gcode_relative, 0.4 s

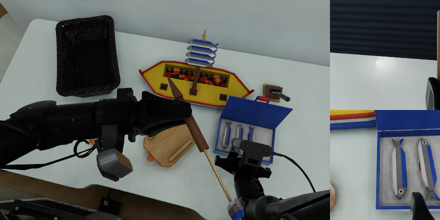R 317 -185 91, 69 5 -72, 0 -100 -7, 30. L 253 -11 464, 24 -96 12, 1 -12 -99, 14. Camera 116 -16 823, 36 8 -93, 23 -97 0

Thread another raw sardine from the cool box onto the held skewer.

T1 G91 G1 X10.8 Y-7.0 Z-16.7 A-3.0 B-1.6 C1.3 S31.8
T2 G91 G1 X5.3 Y-4.6 Z3.4 A-2.8 B7.6 C-0.2 S0.0
